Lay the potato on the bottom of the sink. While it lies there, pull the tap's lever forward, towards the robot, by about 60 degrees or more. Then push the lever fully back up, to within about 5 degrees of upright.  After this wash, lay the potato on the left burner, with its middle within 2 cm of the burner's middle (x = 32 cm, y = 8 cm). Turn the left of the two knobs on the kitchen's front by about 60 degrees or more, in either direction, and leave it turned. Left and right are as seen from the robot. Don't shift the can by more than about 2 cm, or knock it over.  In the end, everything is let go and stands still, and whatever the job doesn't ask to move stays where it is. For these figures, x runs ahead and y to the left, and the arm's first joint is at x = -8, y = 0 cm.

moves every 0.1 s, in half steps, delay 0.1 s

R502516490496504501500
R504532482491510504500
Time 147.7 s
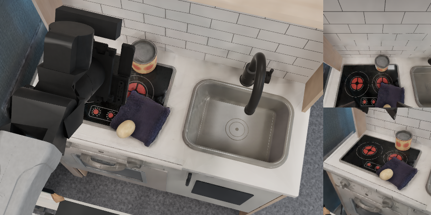C570 R474669331519568571597500474073

R505558468484516507488
R506586454477520509488
R505592452475522509500
R509596449475522511496
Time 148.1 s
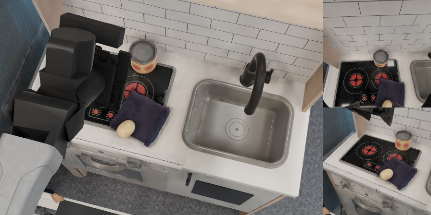C570 R473675328520571567595501470060

R512596445475524509493
R513600441475526509500
R512596447477524509500
R512586454482522508500
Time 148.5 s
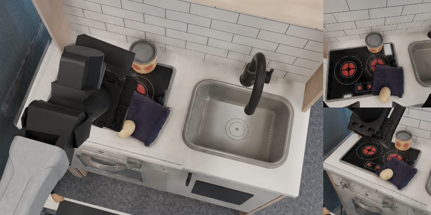C570 R474687321523579557592501461057

R512576457484518507500
R507558467487514505500
R506554473487512503500
R507552479489510504500
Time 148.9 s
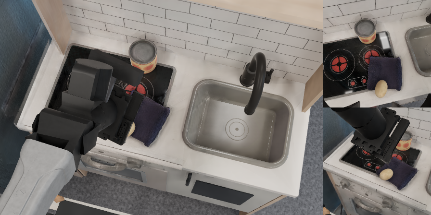C570 R476694318525582552589502455056

R506558475487510503500
R504556472485510505500
R503554476485508505500
R505554479485508505500
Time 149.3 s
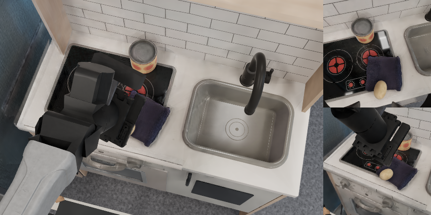C570 R476697318526582552588502453056

R507558479485508505500
R503554478485508505500
R503552478485506505500
R502552480485506505500
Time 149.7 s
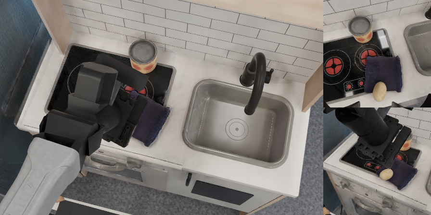C570 R477699318526582551588502452056

R503550478485506503500
R501546476485506503500
R499542475487506503500
R499540475487506503500
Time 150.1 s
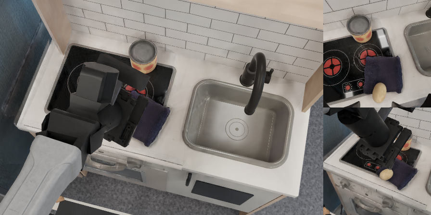C570 R477700319526582550587502452056

R499540475487506503500
R499540475487504503500
R500532480489504504500
R503518488493502503500
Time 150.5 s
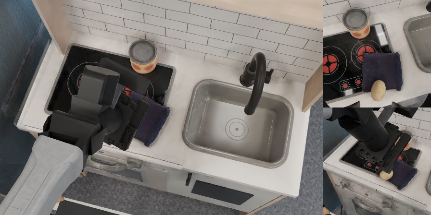C570 R477704317526584547587501450056

R501506496
hold
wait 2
R503520505
R506534510
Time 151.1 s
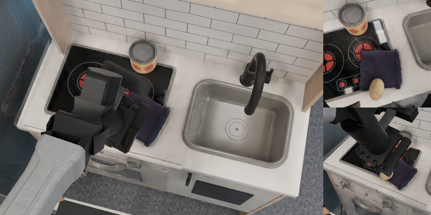C570 R478705316526585545586500450056

R505534507
R505528505
R506520510
R506520510
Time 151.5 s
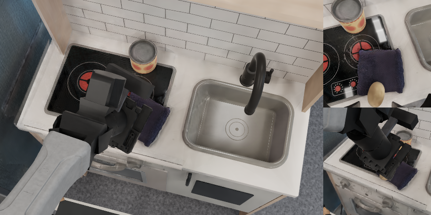C570 R479711317526586544586500449056

R503520507
R503518507
R501510506
R501510506
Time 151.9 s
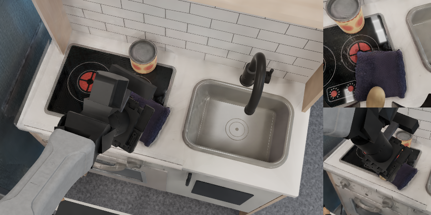C570 R479714318526586544586500449056

R503510507
R503512507
R501508504
R499504504
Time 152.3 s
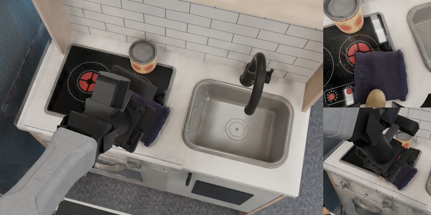C570 R480716319526586544586500448056

R499500504
R499500504
R499500504
R499500504
hold
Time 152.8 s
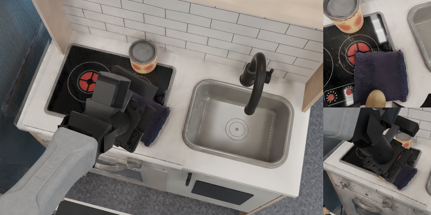C570 R480716319527586544586500448056

hold
hold
R500500500500498500462
R500500500500500500462
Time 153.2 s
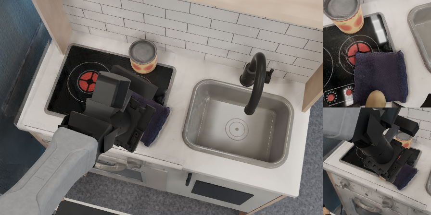C570 R480716319527586544586500449049

R500500500500500500477
R500500500500500500490
R500500500500500500491
R500500500500500500491
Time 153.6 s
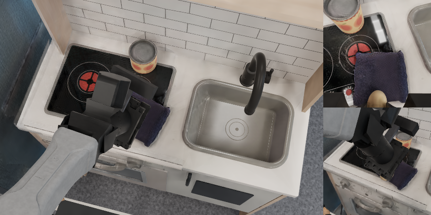C570 R480716319527586544586500449028

hold
R501474506509500498490
R504450511518500494490
R530440511514494491490
R557436509507488489490
R554450508502486490490
R561448522503480488490
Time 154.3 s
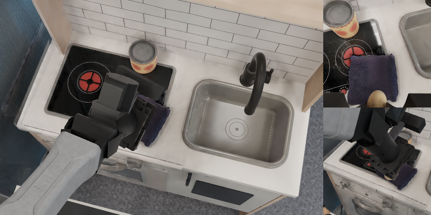C570 R485712318529584546586498450027

R567454521498476489490
R582454516494474490490
R562458518498476491490
R563466520498474489490
